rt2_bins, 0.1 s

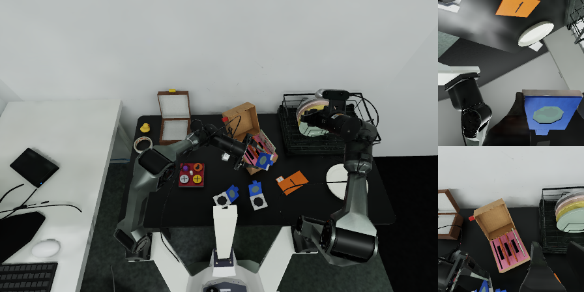R 319 -307 439, 75 15 -64, 5 -98 -17, 29. L 267 -151 242, -25 -86 -44, 80 -44 41, 61. Camera -167 10 1078, 51 -2 -86, -5 -100 -1

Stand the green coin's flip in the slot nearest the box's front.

0 122 128 133 114 124 135 178 128 126 129 127 129 130 125
